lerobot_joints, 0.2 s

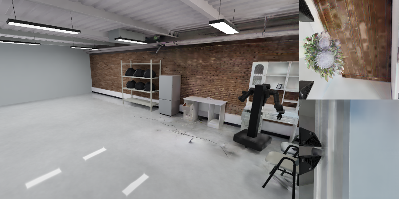R joints 34 -22 -1 -107 -11 25 10, 308 -287 -100, 64 18 -74, 28 -96 0, 18. L joints 33 18 51 -159 44 55 -24, 371 314 338, 92 -30 -27, -31 -95 -2, 108. Camera -3850 -1352 1109, 53 82 -23, 84 -54 0
{"right_j1.pos": 34.0, "right_j2.pos": -21.5, "right_j3.pos": -0.7, "right_j4.pos": -107.1, "right_j5.pos": -11.4, "right_j6.pos": 25.3, "right_j7.pos": 10.0, "right_grip.pos": 17, "left_j1.pos": 33.1, "left_j2.pos": 18.5, "left_j3.pos": 51.2, "left_j4.pos": -159.1, "left_j5.pos": 44.2, "left_j6.pos": 54.5, "left_j7.pos": -24.3, "left_grip.pos": 100}

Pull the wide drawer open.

{"right_j1.pos": 33.9, "right_j2.pos": -21.6, "right_j3.pos": -0.7, "right_j4.pos": -107.3, "right_j5.pos": -11.5, "right_j6.pos": 25.6, "right_j7.pos": 10.0, "right_grip.pos": 0, "left_j1.pos": 33.1, "left_j2.pos": 18.5, "left_j3.pos": 51.2, "left_j4.pos": -159.1, "left_j5.pos": 44.2, "left_j6.pos": 54.5, "left_j7.pos": -24.3, "left_grip.pos": 100}
